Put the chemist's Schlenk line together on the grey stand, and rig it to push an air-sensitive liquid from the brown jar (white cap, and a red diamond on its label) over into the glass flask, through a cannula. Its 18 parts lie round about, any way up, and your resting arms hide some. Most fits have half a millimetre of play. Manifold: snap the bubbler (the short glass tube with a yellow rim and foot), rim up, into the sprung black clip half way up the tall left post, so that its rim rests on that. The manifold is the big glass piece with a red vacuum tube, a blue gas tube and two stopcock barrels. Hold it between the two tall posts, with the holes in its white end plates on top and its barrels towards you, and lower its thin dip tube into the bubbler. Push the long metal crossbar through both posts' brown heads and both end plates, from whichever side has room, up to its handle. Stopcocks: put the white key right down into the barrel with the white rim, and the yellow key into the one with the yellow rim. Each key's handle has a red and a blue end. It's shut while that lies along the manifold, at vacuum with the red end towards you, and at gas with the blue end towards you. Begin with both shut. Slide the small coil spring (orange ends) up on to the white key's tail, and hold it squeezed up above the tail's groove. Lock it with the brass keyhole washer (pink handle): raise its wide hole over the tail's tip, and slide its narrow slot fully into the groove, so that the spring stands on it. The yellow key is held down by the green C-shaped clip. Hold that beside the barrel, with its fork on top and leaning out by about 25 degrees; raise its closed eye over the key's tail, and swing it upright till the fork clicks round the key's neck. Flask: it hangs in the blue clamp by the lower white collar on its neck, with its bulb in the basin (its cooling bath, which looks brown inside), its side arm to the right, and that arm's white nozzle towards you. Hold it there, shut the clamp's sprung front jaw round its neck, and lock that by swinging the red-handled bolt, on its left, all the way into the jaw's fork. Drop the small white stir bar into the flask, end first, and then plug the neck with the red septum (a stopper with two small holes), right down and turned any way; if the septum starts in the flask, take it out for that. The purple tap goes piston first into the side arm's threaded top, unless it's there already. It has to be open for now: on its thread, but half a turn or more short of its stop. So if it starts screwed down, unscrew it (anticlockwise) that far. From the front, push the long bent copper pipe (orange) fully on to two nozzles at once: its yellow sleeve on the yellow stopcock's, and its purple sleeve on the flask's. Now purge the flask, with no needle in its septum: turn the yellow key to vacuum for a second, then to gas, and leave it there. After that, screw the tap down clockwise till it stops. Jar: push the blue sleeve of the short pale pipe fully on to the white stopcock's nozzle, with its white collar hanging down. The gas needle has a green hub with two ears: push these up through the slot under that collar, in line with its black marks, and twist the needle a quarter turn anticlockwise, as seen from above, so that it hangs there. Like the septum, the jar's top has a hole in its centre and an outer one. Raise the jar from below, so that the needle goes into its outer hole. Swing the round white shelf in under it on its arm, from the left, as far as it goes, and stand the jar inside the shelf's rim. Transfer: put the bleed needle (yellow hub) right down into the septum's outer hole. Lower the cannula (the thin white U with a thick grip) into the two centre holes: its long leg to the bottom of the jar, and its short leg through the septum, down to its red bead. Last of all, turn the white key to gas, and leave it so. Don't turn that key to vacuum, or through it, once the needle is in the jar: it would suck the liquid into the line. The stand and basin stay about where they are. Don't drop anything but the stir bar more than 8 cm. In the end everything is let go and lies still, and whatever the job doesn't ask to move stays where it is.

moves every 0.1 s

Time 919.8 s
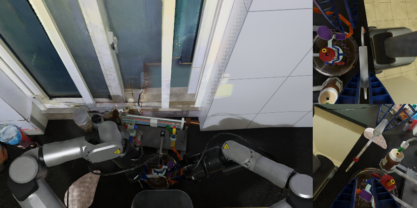C563 R509776305417552480463475589025e608706276 L485764303539589475489477403012e399694294

L487494544516503507490e509478499
L480484568524503511490e515466496
L483481557520501509490e513471495
L492489526509500504490e506486497
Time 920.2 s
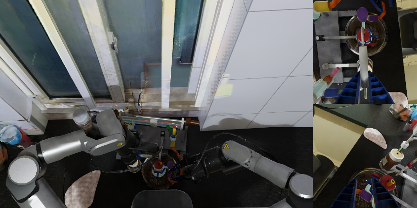C563 R509776305417552480463475589025e608706276 L478759322527596496488500401012e403685293

L498498505
hold
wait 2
L500502500
L500503499
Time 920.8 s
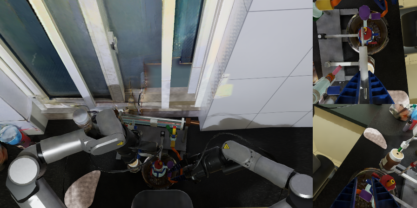C563 R509776305417552480463475589025e608706276 L478759324526597498488501401012e404684293

L500504499
L500503499
L500503500
L500504500
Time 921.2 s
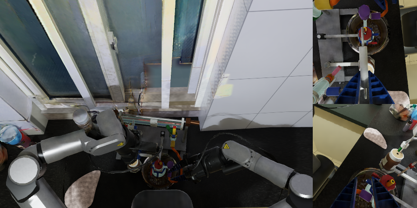C563 R509776305417552480463475589025e608706276 L478760323526597498488501401012e403684293

L499505499
L500503499
hold
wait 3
L500502500
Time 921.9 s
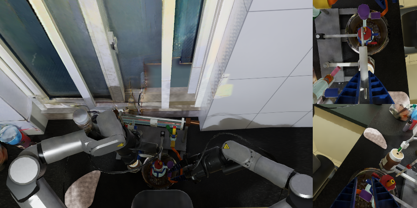C563 R509776305417552480463475589025e608706276 L478761323526597498488501401012e403684294

L499503499
L499503499
L500503500
L500503501
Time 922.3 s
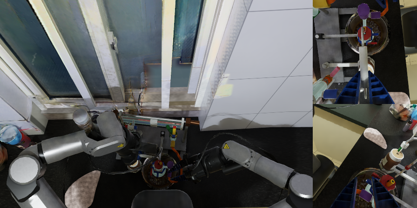C563 R509776305417552480463475589025e608706276 L478762323526597498488501401012e403685294

L500503500
L500503500
L500504500
L500504500
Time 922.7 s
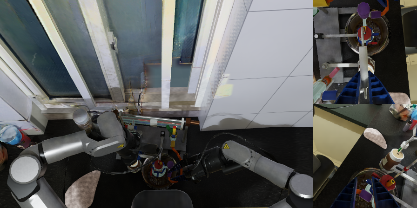C563 R509776305417552480463475589025e608706276 L478763323526597498488501401012e403685294

L500503499
hold
hold
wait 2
L500502500
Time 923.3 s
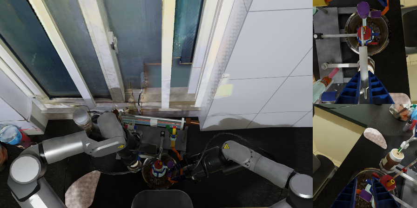C563 R509776305417552480463475589025e608706276 L478764323526597498488501401012e403686294

L500504500
L500504500
L500504500
L500504500
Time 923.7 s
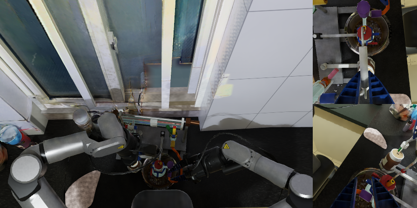C563 R509776305417552480463475589025e608706276 L478765323526597498488501401012e403686294

L500503500
L500503500
L500504500
L500504500
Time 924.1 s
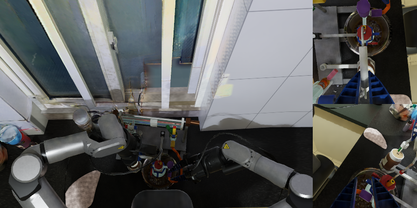C563 R509776305417552480463475589025e608706276 L478767323526597498488501401012e403687295

L500504500
L501504500
L500503500
hold
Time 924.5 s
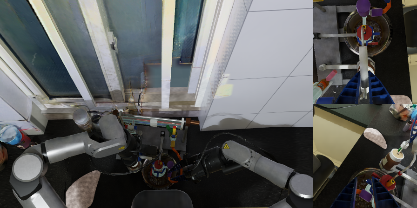C563 R509776305417552480463475589025e608706276 L478768323526597498488501401012e403687295

hold
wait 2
L500502500499501500490
L500503500
L500502500
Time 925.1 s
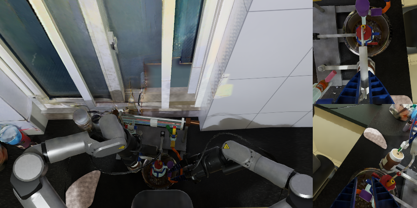C563 R509776305417552480463475589025e608706276 L478769323526597497487500401012e404688295

L500503500
L500504500
L500504500499500500490
L500504500
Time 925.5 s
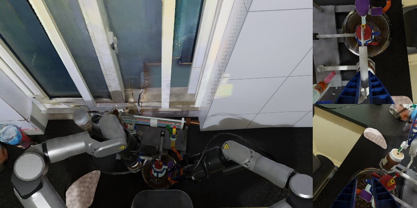C563 R509776305417552480463475589025e608706276 L478770323526596496487500401012e404688295

L500504500
L500504500
L500503500
L500503500
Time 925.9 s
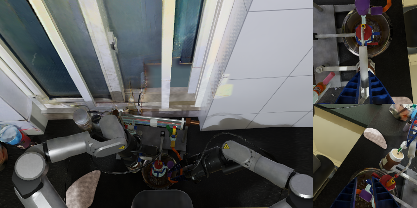C563 R509776305417552480463475589025e608706276 L478771323526596496487499401012e404689296

L500504500
L500505500
L500504499
L500503499
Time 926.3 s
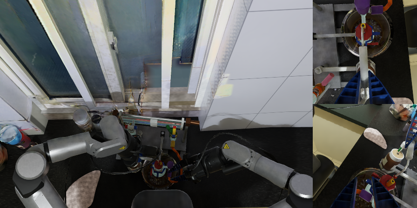C563 R509776305417552480463475589025e608706276 L478773323526596496487499401012e404690296

L500503500
L500504500
L500505500
L500505500
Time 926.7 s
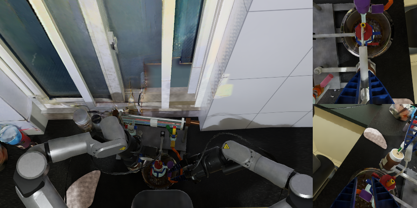C563 R509776305417552480463475589025e608706276 L478774323526596496487499401012e404690296

L500503499
L500503499
L500504500
L500505500
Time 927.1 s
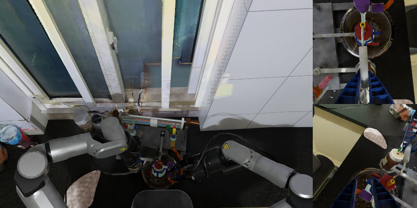C563 R509776305417552480463475589025e608706276 L478776323526596496487499401012e404691297

L500504500
L500503500
L500503500
L500504500
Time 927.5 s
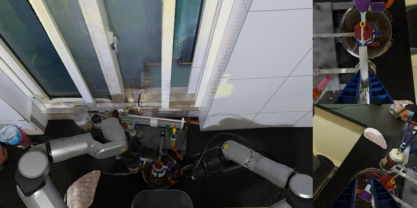C563 R509776305417552480463475589025e608706276 L478777323526596496487499401012e404691297

L500505500
L500504499
L500503499
L500503500
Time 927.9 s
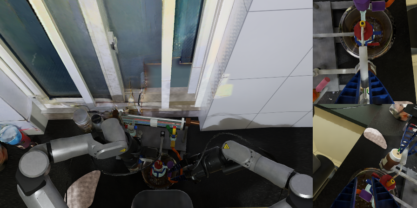C563 R509776305417552480463475589025e608706276 L478779323526596496487499401012e404692297

L500504500
L500505500
L500504500
L500504500
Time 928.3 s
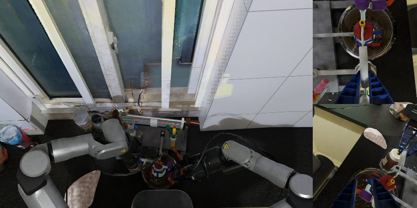C563 R509776305417552480463475589025e608706276 L478780323526596496487499401012e404693297

L500504500
L500500500
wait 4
L500500500500500500515
L500500500500500500515
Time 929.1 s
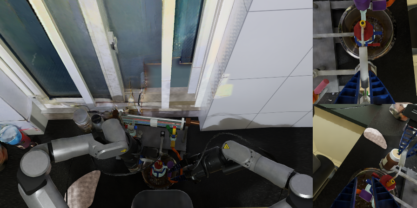C563 R509776305417552480463475589025e608706276 L478780323526596496487499401019e405693298

L500500500500500500511
hold
hold
hold
L497488502e496494496
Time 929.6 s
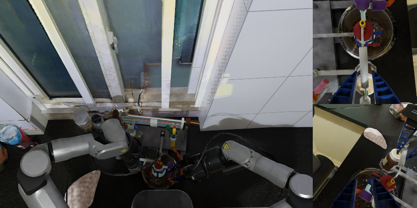C563 R509776305417552480463475589025e608706276 L478780323526596496487499401025e405693298

L490464503e491484489
L490456505e489482487
L496475505e494490492
L500493502
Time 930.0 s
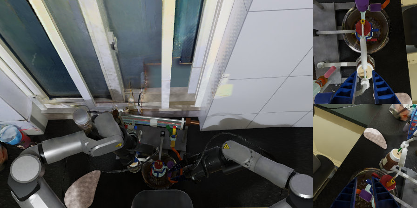C563 R509776305417552480463475589025e608706276 L475768324526596496487499401025e402688294

hold
hold
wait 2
L496499506503500499490
L493499510506500499490
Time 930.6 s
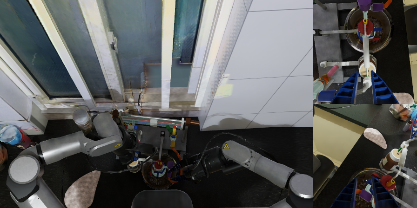C563 R509776305417552480463475589025e608706276 L474768326527596499487502401019e401687293

L492500510506500499494
L493500509505500499491
L493500509505500499492
L494500507504500500500
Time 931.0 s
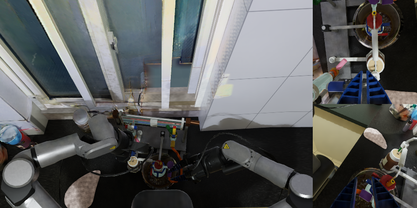C563 R509776305417552480463475589025e608706276 L471767329528596506487510401006e398687291

L494500506503500500500
L497500504
L497501504503500499493
L496501505503500499493
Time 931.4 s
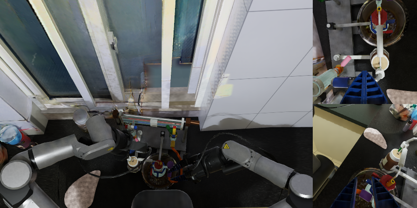C563 R509776305417552480463475589025e608706276 L469767332528595511487515402000e396687289

L495501504502500500500
L497500504503500500500
L497500503
L497500503502500500500
